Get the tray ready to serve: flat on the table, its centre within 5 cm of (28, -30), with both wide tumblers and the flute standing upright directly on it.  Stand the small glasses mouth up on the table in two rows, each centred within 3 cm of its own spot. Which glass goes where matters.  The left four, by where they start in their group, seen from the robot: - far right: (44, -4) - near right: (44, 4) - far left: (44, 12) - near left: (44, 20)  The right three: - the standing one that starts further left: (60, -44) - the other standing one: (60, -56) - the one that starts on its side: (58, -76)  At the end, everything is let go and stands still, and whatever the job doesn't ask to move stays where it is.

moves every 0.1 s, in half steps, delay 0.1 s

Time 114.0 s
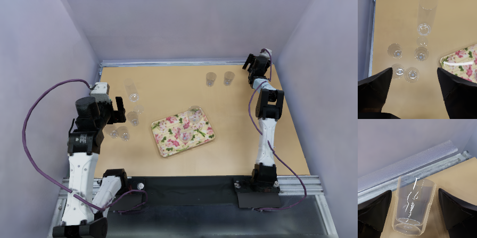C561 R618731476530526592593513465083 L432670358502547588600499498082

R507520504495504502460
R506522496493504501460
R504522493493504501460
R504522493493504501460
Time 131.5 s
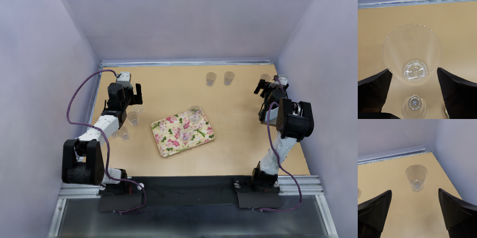C561 R618708418525503597597499475082 L441697400508538592600499492082

L499472529510498498460
L497470523509498500460
L497468519509498500460
L496468518509498500460
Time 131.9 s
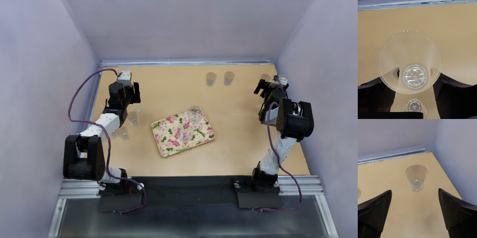C561 R618708418525503597597499475082 L441697401508538592600499492058

L496468518509498500460
L496466518509498500460
L498452504500498500490
L498438490493498501490
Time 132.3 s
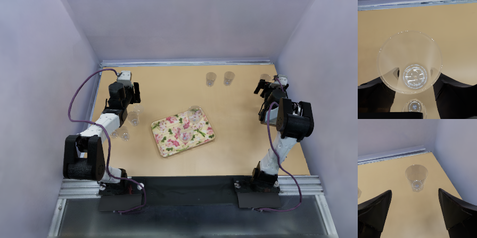C561 R618708418525503597597499475082 L441697401508538592600499492058

L526414470496502500490
L552390454504506500490
L582398434511512501490
L591416425512512499490
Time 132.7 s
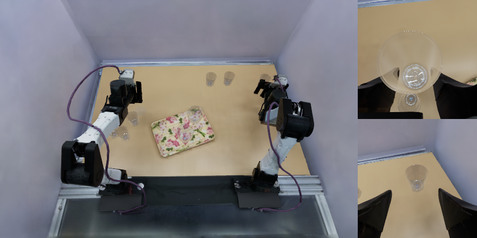C561 R618708418525503597597499475082 L450690395514542590599500484058

L590444422510510498490
L586468417505508498490
L585484415501508498490
L584484417502508496490
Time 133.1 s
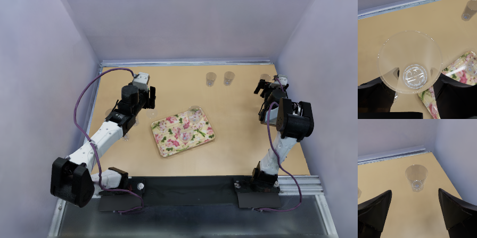C561 R618708418525503597597499475082 L469684382527538588595501470058

L586478426508508493490
L584476434512508488490
L556502459510502489490
L533520483511496487490
